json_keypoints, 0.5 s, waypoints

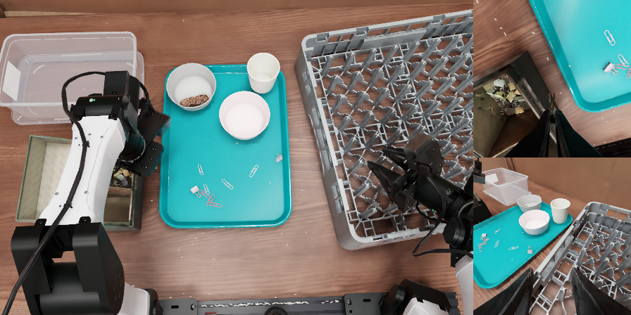R 272 -206 204, 69 60 -40, 65 -76 -2, 39. L 302 255 120, -3 0 -100, -43 -90 1, 8. Camera 61 61 906, 30 0 -95, -3 -100 -1
{"right": {"points": [189.3, -278.3, 251.9, 253.1, -183.8, 204.3, 291.6, -228.8, 203.4]}, "left": {"points": [305.3, 255.0, 240.1, 296.3, 242.8, 120.3, 308.2, 267.6, 120.0]}}

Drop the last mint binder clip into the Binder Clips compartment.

{"right": {"points": [188.1, -277.1, 252.3, 252.2, -183.1, 203.9, 290.8, -228.7, 203.2]}, "left": {"points": [309.0, 311.8, 236.1, 304.0, 300.7, 116.2, 308.8, 323.0, 116.1]}}
